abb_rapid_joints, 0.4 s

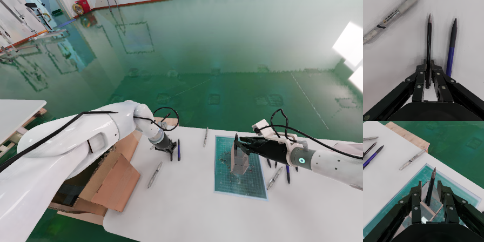R joints 77 -56 -57 57 -84 -40 41, 606 -82 128, 53 57 -63, 70 -71 -5, 30. L joints -97 71 96 -29 90 56 -120, 546 261 17, 22 -2 -97, 33 -94 9, 8. Camera 215 21 707, 61 26 -75, 25 -96 -12
T_ROB_R: MoveAbsJ [77.3,-56.2,-57.1,56.8,-83.6,-40.3,40.7], vmax, fine, tool0;
T_ROB_R: g_MoveTo 30.4;
T_ROB_L: MoveAbsJ [-97.1,70.9,95.5,-29.3,90.3,55.8,-120.2], vmax, fine, tool0;
T_ROB_L: g_MoveTo 7.8;

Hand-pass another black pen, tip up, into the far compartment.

T_ROB_R: MoveAbsJ [79.2,-49.2,-57.5,65.8,-83.6,-43.8,47.2], vmax, fine, tool0;
T_ROB_R: g_MoveTo 31.6;
T_ROB_L: MoveAbsJ [-99.9,62.5,94.0,-41.0,89.1,55.8,-119.4], vmax, fine, tool0;
T_ROB_L: g_MoveTo 0.0;
